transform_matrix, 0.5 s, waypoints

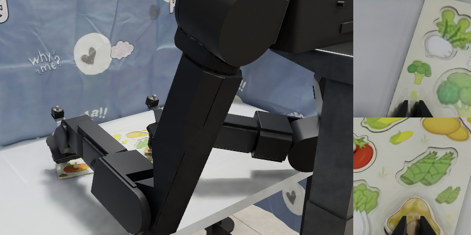R 432 54 31, 71 8 -70, 11 -99 -1, 11. L 532 274 18, 69 -1 -72, -1 -100 0, 9. Camera -411 609 510, 74 -56 -37, -60 -80 0
right matrix: 0.692 0.112 0.713 0.432 0.074 -0.994 0.085 0.054 0.718 -0.006 -0.696 0.031; gripper: 0.011
left matrix: 0.725 -0.008 0.689 0.532 -0.003 -1.000 -0.009 0.274 0.689 0.004 -0.725 0.018; gripper: 0.009

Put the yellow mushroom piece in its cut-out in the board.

right matrix: 0.699 0.112 0.706 0.429 0.078 -0.994 0.080 0.053 0.710 -0.001 -0.704 0.026; gripper: 0.000
left matrix: 0.732 -0.010 0.681 0.529 -0.003 -1.000 -0.011 0.274 0.681 0.006 -0.732 0.011; gripper: 0.010
